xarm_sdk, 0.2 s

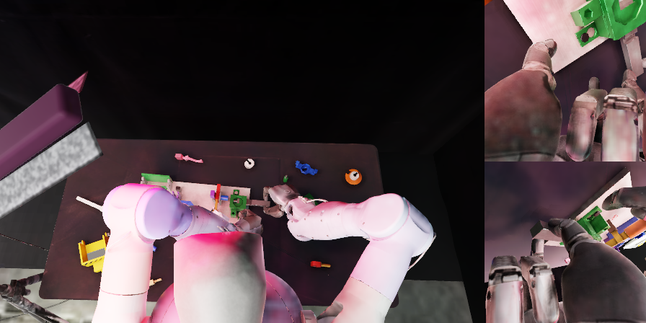R 425 -127 36, 5 35 -93, -99 14 0, 17, tips -49 -76 197, -46 -101 197, -28 -74 101, -8 -76 93, 11 -84 84. L 353 -45 51, 55 14 -82, 22 -98 -2, 67, tips -56 58 198, -56 137 198, -28 79 96, -7 80 91, 12 87 82. Camera 74 -35 1201, 41 -1 -91, -3 -100 0
right.set_servo_cartesian([425.2, -127.0, 35.6, 179.7, 20.9, -98.1])
right.set_gripper_position(158)
right.move_thumb(-48.7, -75.7, 197.1)
right.move_index(-45.7, -100.8, 196.9)
right.move_middle(-28.2, -74.5, 100.9)
right.move_ring(-8.4, -76.0, 92.7)
right.move_little(11.2, -84.0, 83.8)
left.set_servo_cartesian([352.7, -45.1, 51.2, -178.5, -34.8, 11.5])
left.set_gripper_position(577)
left.move_thumb(-56.4, 57.5, 197.6)
left.move_index(-55.6, 137.0, 197.7)
left.move_middle(-27.7, 78.8, 96.3)
left.move_ring(-6.9, 80.3, 90.8)
left.move_little(12.4, 86.7, 82.1)

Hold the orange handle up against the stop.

right.set_servo_cartesian([425.7, -123.4, 35.7, 179.7, 20.9, -98.2])
right.set_gripper_position(0)
right.move_thumb(-48.8, -75.5, 197.2)
right.move_ring(-8.4, -75.9, 92.8)
left.set_servo_cartesian([352.5, -45.2, 51.2, -178.5, -34.8, 11.6])
left.set_gripper_position(589)
left.move_thumb(-56.3, 57.8, 197.7)
left.move_index(-55.3, 136.3, 197.7)
